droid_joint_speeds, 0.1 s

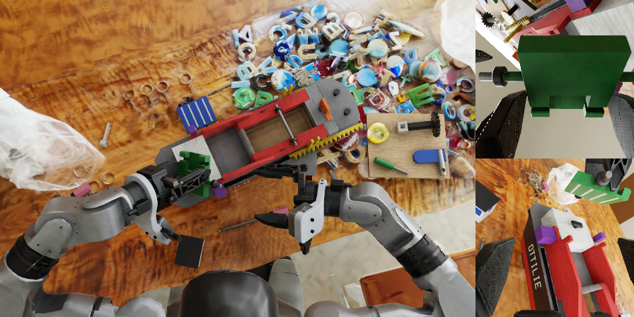R joints -50 -91 39 -27 53 -21 41, 214 -35 157, 9 96 -27, 77 11 62, 81. L joints -86 99 -44 -24 6 -43 -41, 248 80 175, 52 -62 -59, 28 77 -57, 60. Camera 117 -2 846, 23 1 -97, 4 -100 0

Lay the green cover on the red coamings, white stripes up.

[-0.09, 0.41, 0.08, 0.19, 0.15, 0.10, 0.03, 0.00, 0.00, 0.00, 0.00, 0.00, 0.00, 0.00, 0.00, 0.78]
